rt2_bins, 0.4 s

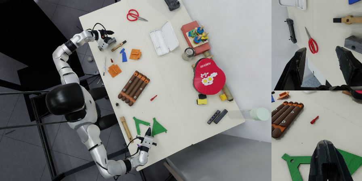R 293 -247 121, 58 72 -37, 78 -63 -1, 0. L 291 401 132, 80 5 -59, -59 -5 -81, 46. Camera 240 -160 1040, 7 17 -98, 93 -37 0

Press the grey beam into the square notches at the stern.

0 128 128 128 128 128 128 255 118 140 125 178 127 113 107
